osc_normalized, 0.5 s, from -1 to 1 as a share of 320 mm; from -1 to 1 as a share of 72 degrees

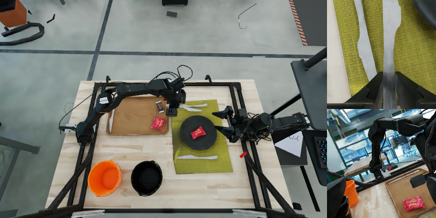R 15 -224 236, 16 98 14, 92 -10 -37, 80. L 178 -69 67, -1 -44 -90, -98 17 -7, 11. Camera -254 5 919, 44 1 -90, -1 -100 -2

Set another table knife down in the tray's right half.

[0.000, 0.000, 0.000, 0.000, 0.000, 0.000, -1.00, 0.007, 0.272, 0.135, 0.107, -0.028, -0.303, 1.00]
